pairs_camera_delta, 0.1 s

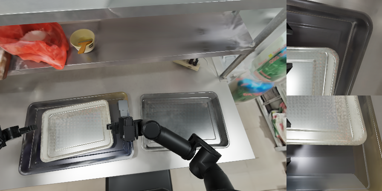R -160 164 816, -48 11 87, 87 -2 49, 45. L -592 175 797, 29 -5 96, 89 -35 -28, 44. Camera 909, 2 -40 -92

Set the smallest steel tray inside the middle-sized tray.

R: position x=-4 y=+2 z=+7 rotation rx=+0.0 ry=-0.1 rz=+0.0 grip=+1 | L: position x=+2 y=+0 z=+9 rotation rx=-0.1 ry=+0.1 rz=+0.0 grip=+1
